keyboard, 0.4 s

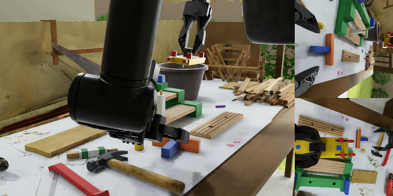R 137 107 1095, -22 94 -26, -91 -9 41, 24. L 46 292 787, 37 47 80, 91 0 -42, 92. Camera 351, 0 23 97, 100 0 0

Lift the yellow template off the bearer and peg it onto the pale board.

R> d4 s1 x15
